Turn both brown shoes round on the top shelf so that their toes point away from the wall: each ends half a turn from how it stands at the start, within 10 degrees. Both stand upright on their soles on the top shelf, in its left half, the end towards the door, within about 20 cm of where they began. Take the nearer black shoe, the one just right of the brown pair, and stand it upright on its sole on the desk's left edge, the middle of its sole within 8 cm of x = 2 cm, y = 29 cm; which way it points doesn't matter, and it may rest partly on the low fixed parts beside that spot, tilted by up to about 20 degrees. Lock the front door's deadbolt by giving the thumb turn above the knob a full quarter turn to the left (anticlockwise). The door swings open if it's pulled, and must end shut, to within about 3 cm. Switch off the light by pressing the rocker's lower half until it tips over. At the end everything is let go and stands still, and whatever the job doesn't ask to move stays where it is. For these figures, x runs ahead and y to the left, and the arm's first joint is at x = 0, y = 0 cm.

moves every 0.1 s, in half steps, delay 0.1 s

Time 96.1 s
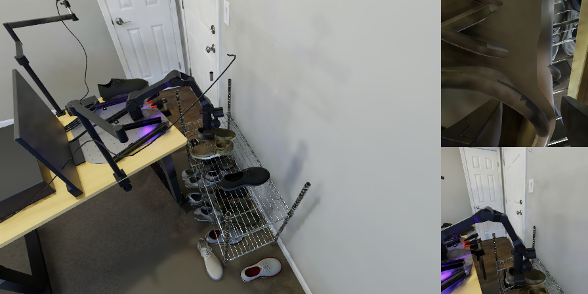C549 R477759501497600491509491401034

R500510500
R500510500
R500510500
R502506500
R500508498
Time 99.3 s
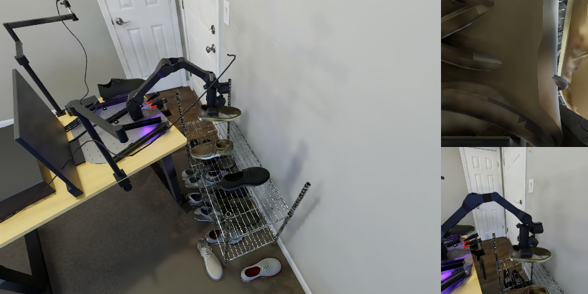C549 R486717512496600497510498401006

R509482510
R504492504
hold
hold
R500498500500478500494
R502496500500456500494
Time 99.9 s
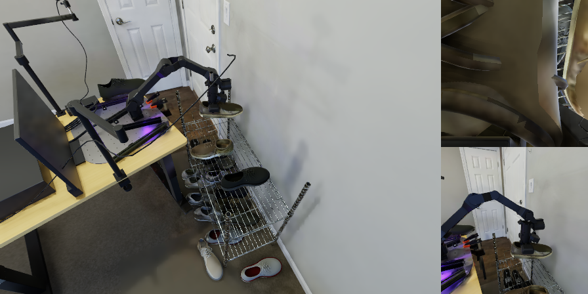C549 R487715512496600498513499401006

R500498500500422500494
R502498502502400500494
R500498502502388500494
R502498502500388500494
R500498500500388500494
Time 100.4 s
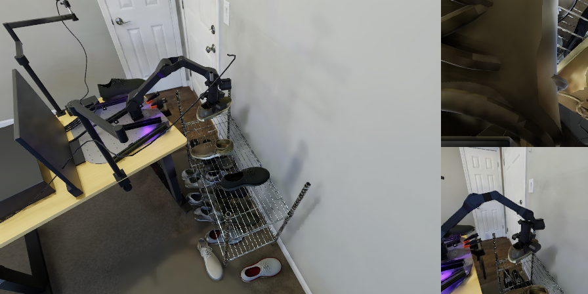C549 R487715512496600498582502443006

R502496500502390498494
R500498502502388500494
R500498500500390500494
R500498502500388500494
R500498500500388500494
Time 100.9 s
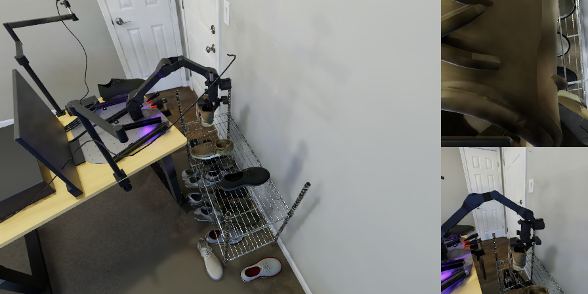C549 R487715512496600497593504536006

R502498500500388500494
R500498500500388500494
R500498500502390500494
R500498500502390500494
R500498500500412498494
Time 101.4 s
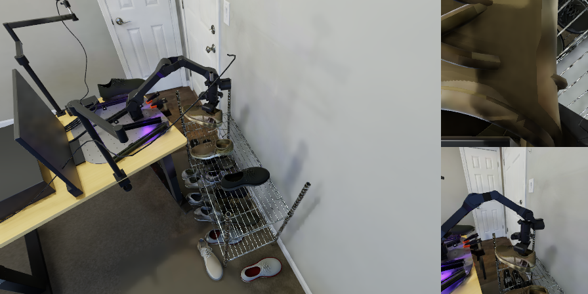C549 R487715512497600498523503597006

R500498500500432498494
R506506504502468500494
R509516512502490500494
R511518513
R509518514502500500494
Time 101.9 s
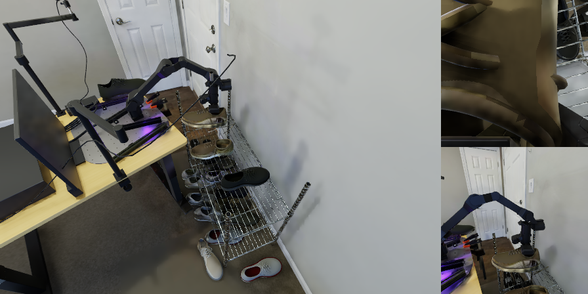C549 R488718514497600499494501600006

R511520515504500500494
R511522515
R511522515504500500494
R513522515
R511522517504500500494
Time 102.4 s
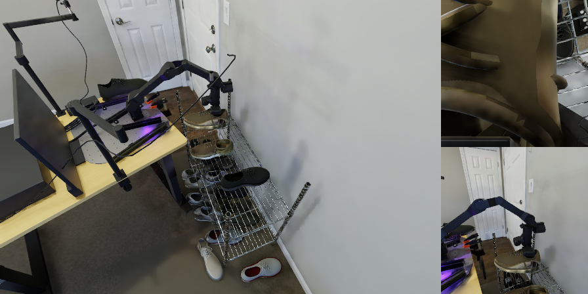C549 R491723517497600501493498600006

R511520517
R509512510
R508516508504500500494
R508522508
R507526510
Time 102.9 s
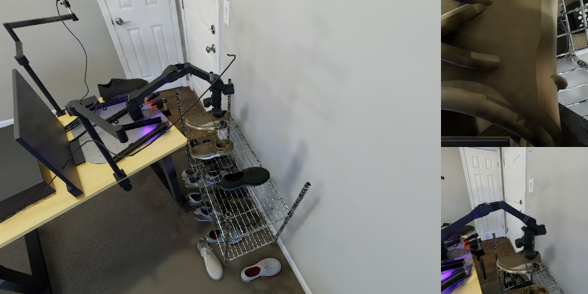C549 R493729520496600504493496600006

R509524512
R507524512502500500494
R507526510
R508524508504500498494
R506524506
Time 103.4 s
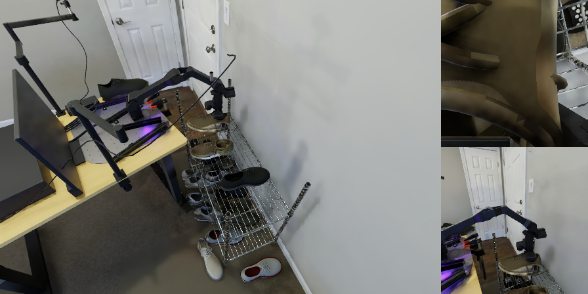C549 R494736523497600505493495600006

R504526504
R502528502
R502528504
R502526504
R504526502
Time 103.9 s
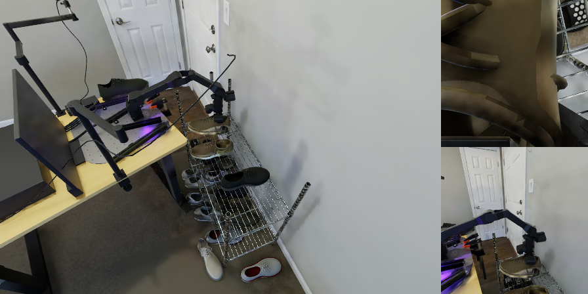C549 R495743523497600506493494600006

R502528500
R502530500
R500530500
R500526500
R500524500
